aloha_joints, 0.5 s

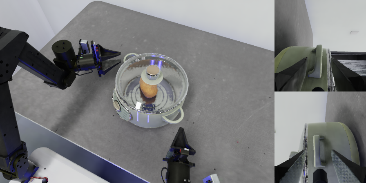R joints 58 103 11 88 43 91, 277 -84 116, 96 26 -8, -7 -3 -100, 40. L joints 10 119 47 72 60 -86, 454 214 121, 62 -79 -3, -1 -4 100, 40. Camera 86 -41 606, 47 22 -85, 43 -90 0
[0.174, 2.082, 0.816, 1.251, 1.047, -1.496, 0.45, 1.015, 1.790, 0.201, 1.530, 0.749, 1.587, 0.46]

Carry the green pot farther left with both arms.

[0.167, 2.095, 0.829, 1.269, 1.047, -1.539, 0.45, 1.015, 1.790, 0.201, 1.530, 0.749, 1.587, 0.45]
